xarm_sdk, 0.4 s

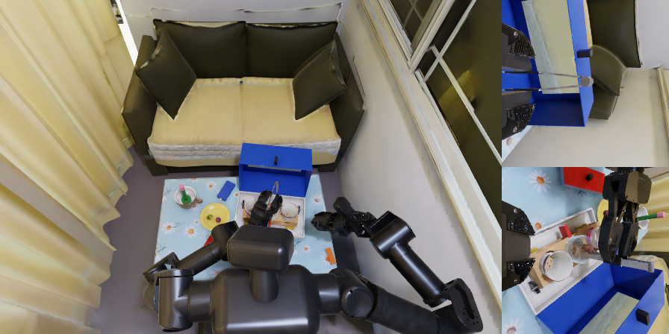R 331 -246 248, 41 59 -70, 82 -57 -1, 0. L 464 -88 229, 84 -48 -25, -49 -87 0, 24. Camera -143 45 1392, 54 -3 -84, -5 -100 1
right.set_servo_cartesian([331.3, -246.2, 248.1, -179.5, -45.6, 54.6])
right.set_gripper_position(0)
left.set_servo_cartesian([464.1, -87.7, 228.6, -179.2, -75.4, -30.2])
left.set_gripper_position(247)

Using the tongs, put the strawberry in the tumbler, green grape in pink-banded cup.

right.set_servo_cartesian([331.2, -246.1, 248.1, -179.5, -45.6, 54.6])
left.set_servo_cartesian([459.3, -87.0, 185.2, -179.4, -74.7, -30.3])
left.set_gripper_position(187)
